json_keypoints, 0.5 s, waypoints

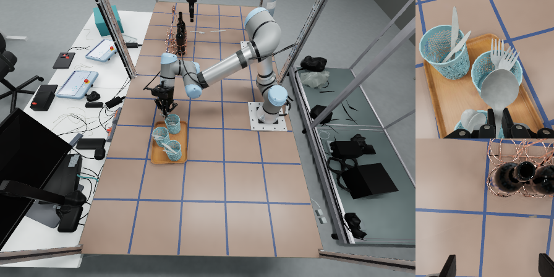R 556 -245 325, 3 -4 -100, 7 -100 4, 88. L 669 524 191, 14 48 -87, 95 -30 -2, 12. Camera 449 1137 1026, -3 -49 -87, -100 -1 4
{"right": {"points": [552.6, -239.8, 445.1, 552.6, -191.3, 322.9, 559.9, -298.5, 327.6]}, "left": {"points": [652.7, 466.3, 294.9, 684.5, 519.3, 190.8, 653.6, 529.0, 191.3]}}

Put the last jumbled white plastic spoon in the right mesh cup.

{"left": {"points": [638.8, 483.4, 295.3, 673.4, 513.3, 183.8, 658.6, 526.8, 184.7]}}
